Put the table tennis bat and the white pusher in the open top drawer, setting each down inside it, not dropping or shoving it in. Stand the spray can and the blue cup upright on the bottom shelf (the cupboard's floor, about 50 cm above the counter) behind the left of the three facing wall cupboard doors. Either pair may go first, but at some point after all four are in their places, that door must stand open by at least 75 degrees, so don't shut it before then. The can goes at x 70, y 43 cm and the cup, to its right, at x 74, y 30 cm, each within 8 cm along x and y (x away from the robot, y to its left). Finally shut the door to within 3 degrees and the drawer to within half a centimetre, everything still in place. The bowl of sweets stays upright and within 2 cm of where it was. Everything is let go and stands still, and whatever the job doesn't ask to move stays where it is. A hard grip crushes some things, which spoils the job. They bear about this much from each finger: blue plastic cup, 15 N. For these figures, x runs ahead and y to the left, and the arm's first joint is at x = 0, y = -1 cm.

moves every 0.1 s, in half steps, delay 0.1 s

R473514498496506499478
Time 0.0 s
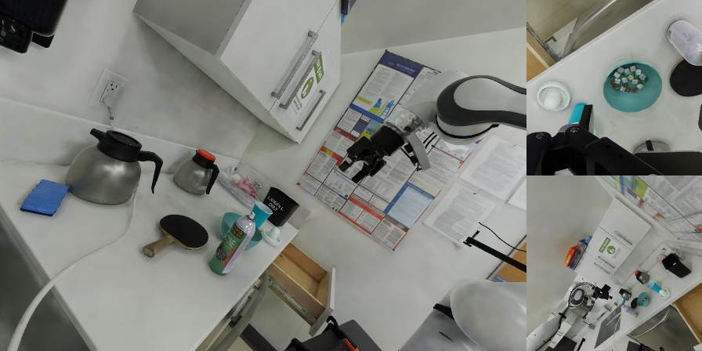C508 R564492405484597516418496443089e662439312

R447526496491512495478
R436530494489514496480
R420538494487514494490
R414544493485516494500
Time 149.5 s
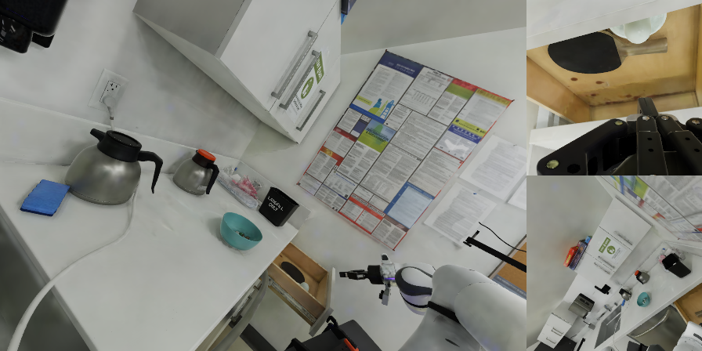C508 R658584472448572546432498426001e717496339

R551540526500500498500
R561548529500500498500
R548536525
R545542527502498498500
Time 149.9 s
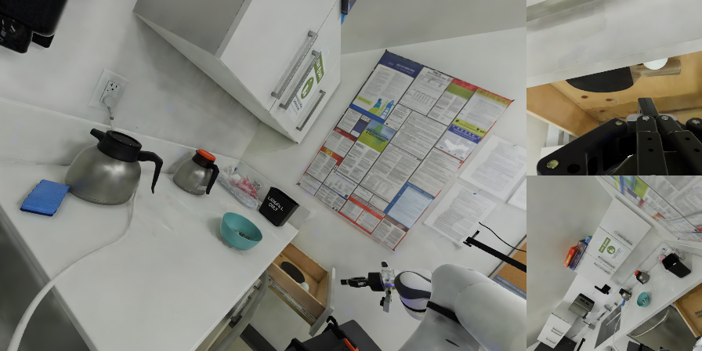C508 R665591473450574544433499426001e717499341

R543548530502498498500
R545554531500498498500
R539544530
R527540528502502500500
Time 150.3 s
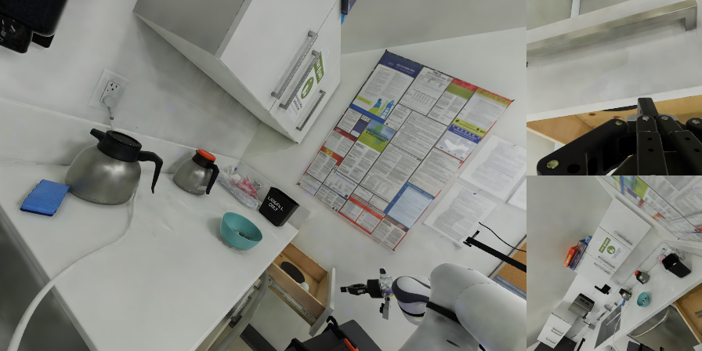C508 R672601476451576542434499425001e718504344

R514534526e500526524
R507532521e500518526
R506524523
R506516523506504499500
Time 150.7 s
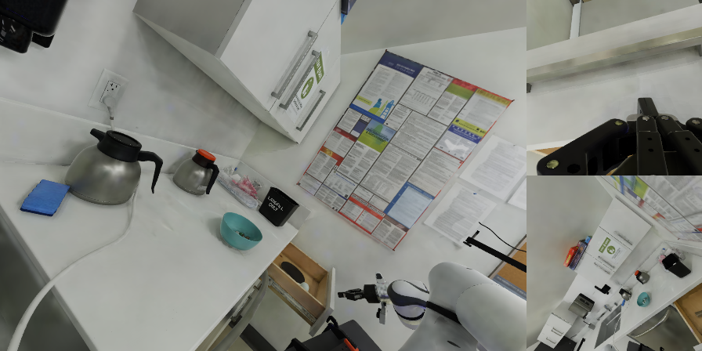C508 R673608476451577541434498425001e718507347

R508508523506504499500
R508504523506504499500
R507504521506504499500
R507504521506504499500
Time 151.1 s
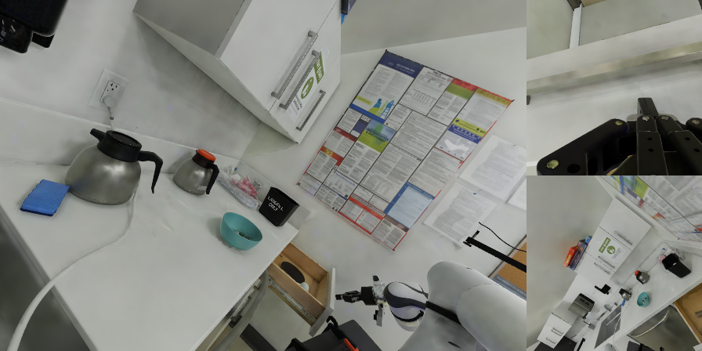C508 R673612477452578540434498425001e718508350

R505504521506504501500
R505498521506504501500
R505492521508504501500e499504506
R505488519508504501500e501500504
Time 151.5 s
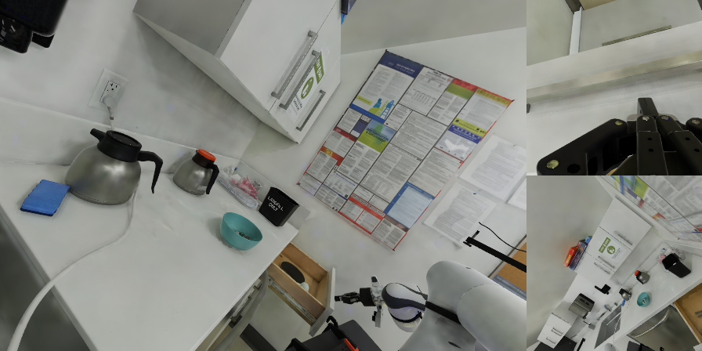C508 R673614478452578540434498425001e718509352

R505486517508504501500
R504484515506504501500
R506484515506504501500
R506486511
